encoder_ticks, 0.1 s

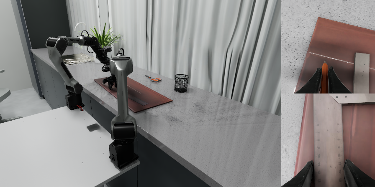R joints 57 124 -109 19 57 -44, 217 190 20, -3 48 -88, 100 6 0, 37. L joints 20 68 -56 -11 49 14, 297 380 111, 61 10 -79, 16 -99 0, 7. Camera -288 -780 430, 55 73 -39, 80 -60 0
2691,3459,811,2265,2700,1544,37,2272,2826,1415,1927,2603,2210,7

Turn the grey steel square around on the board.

2684,3440,768,2264,2736,1549,0,2272,2826,1415,1927,2603,2210,0
